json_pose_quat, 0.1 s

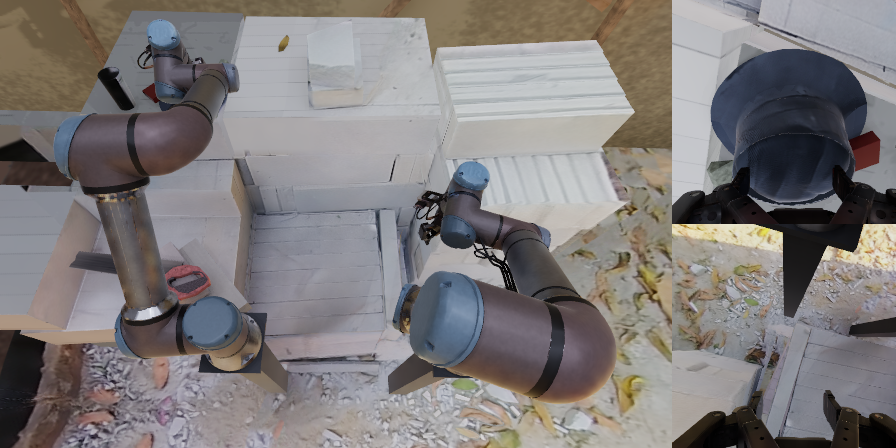R 301 -267 578, 0 0 -100, -27 96 0, 66. L 831 557 701, 52 20 -83, -35 94 0, 87. Camera -199 48 1537, 49 -1 -87, 2 -100 2
{"right": {"position": [0.301, -0.267, 0.578], "rotation": [0.000, -0.136, 0.991, -0.001], "gripper": 0.066}, "left": {"position": [0.831, 0.557, 0.701], "rotation": [0.284, -0.170, 0.942, 0.053], "gripper": 0.087}}

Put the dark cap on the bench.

{"left": {"position": [0.830, 0.557, 0.695], "rotation": [0.282, -0.169, 0.943, 0.053], "gripper": 0.084}}
